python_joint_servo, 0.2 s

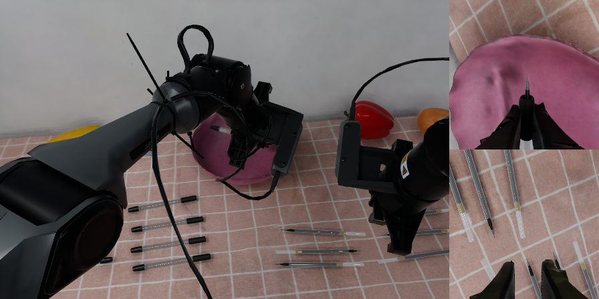R joints 24 93 -57 -7 39 -47, 331 -164 107, 32 7 -94, 92 -25 29, 17. L joints -30 136 -120 -3 48 87, 502 -15 93, 41 -27 -87, -78 38 -49, 9. Camera 22 23 557, 70 4 -71, -1 -100 -7
right.servo_j([0.426, 1.621, -0.995, -0.116, 0.672, -0.828])
right.gripper.move(0.017)
left.servo_j([-0.520, 2.365, -2.092, -0.051, 0.836, 1.519])
left.gripper.move(0.009)

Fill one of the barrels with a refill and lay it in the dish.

right.servo_j([0.388, 1.714, -1.093, -0.068, 0.844, -0.962])
left.servo_j([-0.491, 2.543, -2.379, -0.113, 1.043, 1.748])
left.gripper.move(0.005)
